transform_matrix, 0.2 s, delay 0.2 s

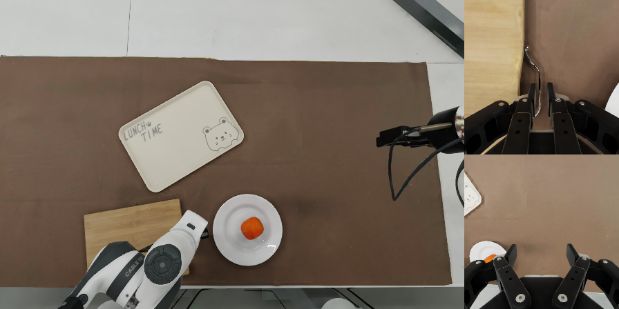R 559 -368 340, 5 9 -99, 0 -100 -9, 78. L 320 118 29, 1 0 -100, 22 -98 1, 16. Camera 448 0 872, 16 -2 -99, 0 -100 2
right matrix: 0.999 -0.002 0.048 0.559 -0.006 -0.996 0.094 -0.368 0.047 -0.094 -0.994 0.340; gripper: 0.078
left matrix: 0.975 0.220 0.008 0.320 0.220 -0.975 -0.005 0.118 0.007 0.007 -1.000 0.029; gripper: 0.016

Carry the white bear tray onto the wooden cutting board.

right matrix: 0.996 0.083 0.033 0.579 0.075 -0.978 0.197 -0.318 0.049 -0.194 -0.980 0.301; gripper: 0.072
left matrix: 0.974 0.228 0.006 0.323 0.228 -0.974 -0.013 0.126 0.002 0.014 -1.000 0.078; gripper: 0.015
